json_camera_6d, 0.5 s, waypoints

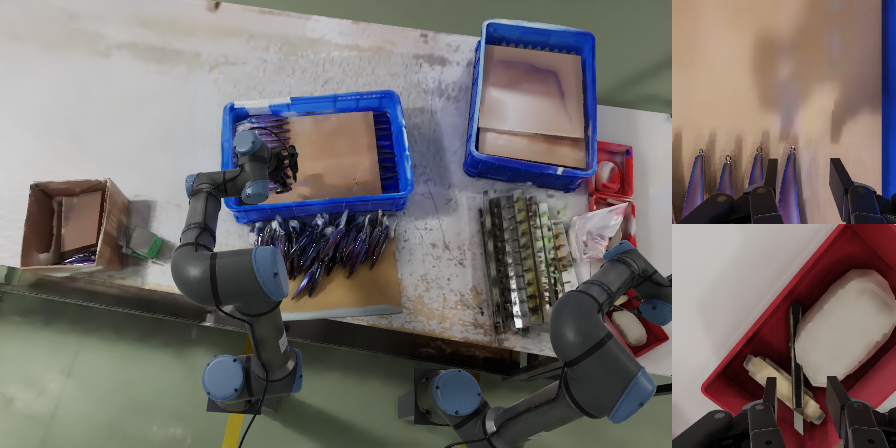R 907 244 1561, -1 38 93, -37 86 -35, 35. L -159 -134 1691, 29 29 91, 14 93 -34, 37. Camera 1629, 0 -38 -93
{"right": {"position": [0.907, 0.244, 1.561], "rotation": [0.931, 0.341, -0.133, -0.366, 0.861, -0.353], "gripper": 0.035}, "left": {"position": [-0.159, -0.134, 1.691], "rotation": [0.947, -0.225, -0.227, 0.140, 0.931, -0.337], "gripper": 0.037}}

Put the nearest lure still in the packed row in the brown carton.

{"right": {"position": [0.907, 0.244, 1.560], "rotation": [0.931, 0.341, -0.133, -0.366, 0.861, -0.353], "gripper": 0.035}, "left": {"position": [-0.153, -0.124, 1.713], "rotation": [0.948, -0.225, -0.228, 0.139, 0.930, -0.339], "gripper": 0.036}}
